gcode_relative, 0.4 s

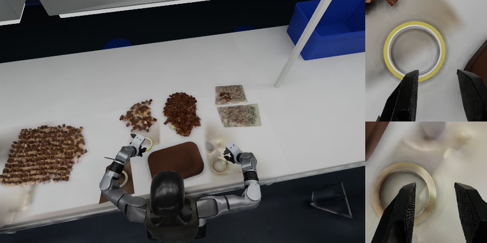R 289 -290 99, 46 40 -79, 64 -77 -1, 33. L 366 169 79, 49 -33 -81, -57 -82 -1, 33. Camera -115 -48 1217, 49 -1 -87, -4 -100 -1

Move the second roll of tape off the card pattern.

T1 G91 G1 X0.0 Y0.0 Z0.0 A0.0 B0.0 C0.0 S33.9
T2 G91 G1 X-91.4 Y54.3 Z-0.7 A-0.2 B0.2 C18.5 S33.7
